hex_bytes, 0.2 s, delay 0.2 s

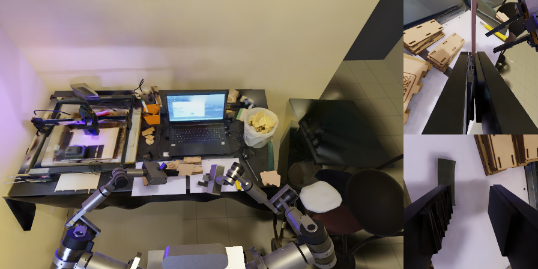R 46 1196 520, -27 87 41, 18 -37 91, 34. L -129 1136 527, 83 50 24, 47 -42 -78, 2. Camera 1263, 1 83 56, 100 -1 0

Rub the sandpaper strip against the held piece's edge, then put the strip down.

8117F781887F7BA8387457F27F37E68197D9898FFF
